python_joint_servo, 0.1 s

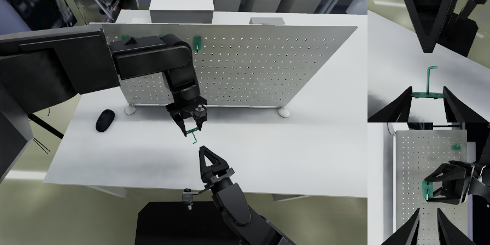R joints 20 19 40 -107 89 -10 20, 376 -30 183, 91 41 0, 0 0 100, 23. L joints 68 -13 -87 80 -6 -84 17, 443 0 188, -48 -21 -85, -41 91 0, 44. Torso joints 23. Base. Camera 216 24 622, 50 0 -86, -1 -100 0
right.servo_j([0.350, 0.326, 0.706, -1.874, 1.562, -0.173, 0.345])
right.gripper.move(0.023)
left.servo_j([1.180, -0.228, -1.519, 1.398, -0.109, -1.464, 0.289])
left.gripper.move(0.044)
torso.move(0.023)
base.move(0.000, 0.000, 0.000)

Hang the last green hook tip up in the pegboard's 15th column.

left.gripper.move(0.034)
base.move(0.006, 0.007, 0.000)
